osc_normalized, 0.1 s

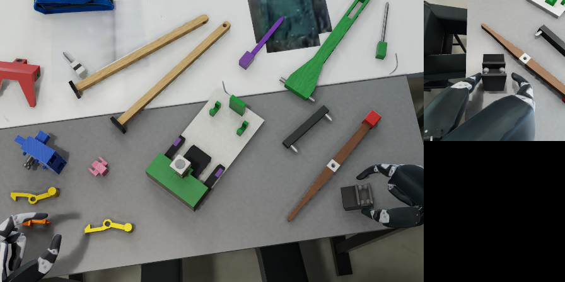R 335 -254 33, 3 67 -74, 100 -4 0, 50, tips 21 86 175, 22 153 191, 2 93 123, -16 98 125, -34 101 121. L 319 249 160, 46 -88 -7, 76 35 54, 30, tips 12 90 169, 14 141 181, 20 94 118, 37 92 111, 53 94 119. Camera 182 26 1018, 27 -3 -96, -11 -99 0

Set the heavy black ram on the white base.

[0.006, -0.003, 0.000, -0.002, -0.004, -0.004, 0.73, -0.002, 0.021, -0.006, -0.006, -0.063, -0.002, 0.000, 0.000, 0.000, 0.000, 0.000, 0.000, 0.000, 0.000, 0.000, 0.000, 0.000, 0.000, 0.000, 0.000, 0.000, 0.23, 0.000, 0.000, 0.000, 0.000, 0.000, 0.000, 0.000, 0.000, 0.000, 0.000, 0.000, 0.000, 0.000, 0.000, 0.000]
